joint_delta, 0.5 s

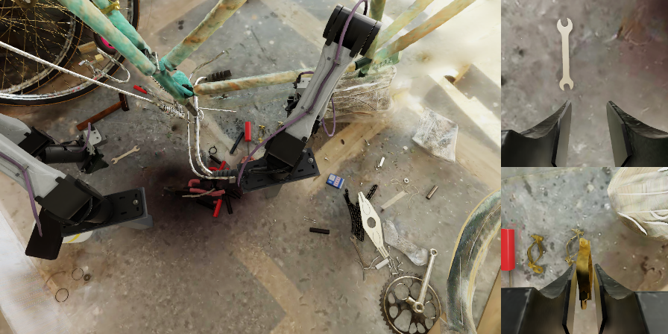R joints -45 145 20 70 -26 -24, 222 -364 128, 68 -5 -74, -18 -98 -9, 18. L joints 36 142 50 -11 34 110, 234 316 106, 18 -56 -81, -94 -33 2, 39. Camera -179 -111 988, 29 -7 -96, -24 -97 0

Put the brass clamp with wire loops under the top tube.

R448580599407227205482 L500500500500500500501
